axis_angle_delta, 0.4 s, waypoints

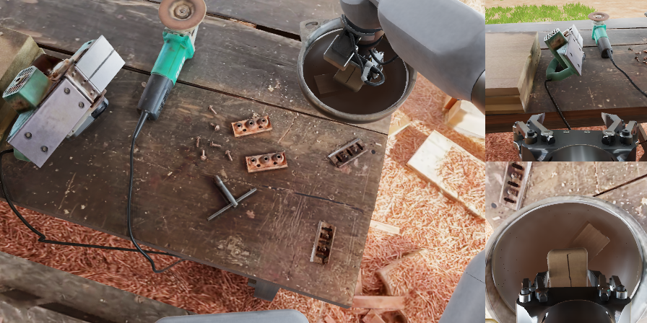R 647 -300 73, 20 -17 -97, 65 76 0, 60. L 300 442 145, 75 -31 -59, -40 -92 -1, 88. Camera 112 -33 861, 40 -2 -92, -6 -100 0

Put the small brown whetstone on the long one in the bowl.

right position: 0.1 0.2 -0.3; rotation: -0.37 -0.51 0.78 0.2; gripper: 4.6
